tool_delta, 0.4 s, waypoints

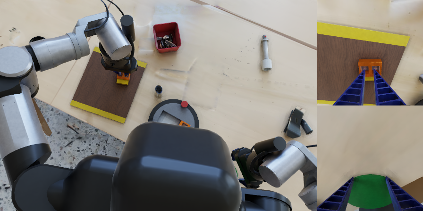R 272 969 -19, -12 99 -5, 37 0 -93, 70. L -134 951 332, 0 100 0, 99 0 -16, 19. Camera 983, 0 98 22, 100 0 0

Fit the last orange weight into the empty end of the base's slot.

R500500500500500500499 L500501506499501500481
